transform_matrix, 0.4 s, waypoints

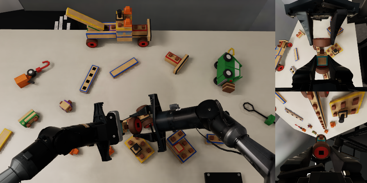R 221 1 187, 3 85 -53, -94 -16 -31, 51. L 218 55 167, 35 -59 -73, -93 -16 -32, 31. Camera 9 5 865, 43 -1 -90, 0 -100 1
right matrix: 0.351 -0.936 0.030 0.221 -0.504 -0.161 0.849 0.001 -0.789 -0.313 -0.528 0.187; gripper: 0.051
left matrix: -0.066 -0.934 0.350 0.218 -0.794 -0.163 -0.586 0.055 0.604 -0.317 -0.731 0.167; gripper: 0.031

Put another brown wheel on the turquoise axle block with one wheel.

right matrix: 0.340 -0.940 0.035 0.222 -0.505 -0.151 0.850 0.009 -0.793 -0.307 -0.525 0.181; gripper: 0.038
left matrix: -0.067 -0.934 0.350 0.218 -0.794 -0.162 -0.586 0.055 0.604 -0.317 -0.731 0.168; gripper: 0.018
